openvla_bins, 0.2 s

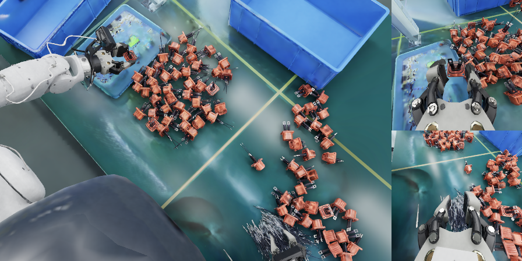R 231 296 879, -33 -71 63, 91 -41 1, 30. L -228 -253 1061, 79 -34 51, 50 84 -22, 42. Camera 1040, 0 -29 -96

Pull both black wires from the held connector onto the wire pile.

122 115 130 127 145 151 64 118 117 145 127 129 116 0
